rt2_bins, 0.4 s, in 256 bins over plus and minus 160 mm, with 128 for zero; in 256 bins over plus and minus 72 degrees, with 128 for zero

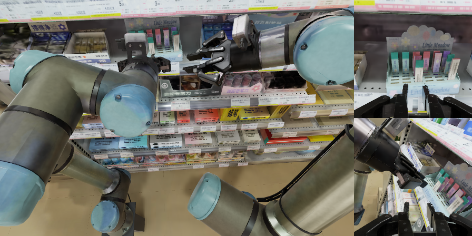R 284 -62 1322, 40 79 -46, 90 -23 37, 32. L 344 58 1297, 92 -2 -39, -2 -100 0, 25. Camera -92 -3 1625, 56 -3 -83, -6 -100 -1

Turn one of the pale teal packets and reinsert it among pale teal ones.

0 125 120 128 127 122 145 162 127 119 126 128 122 137 182
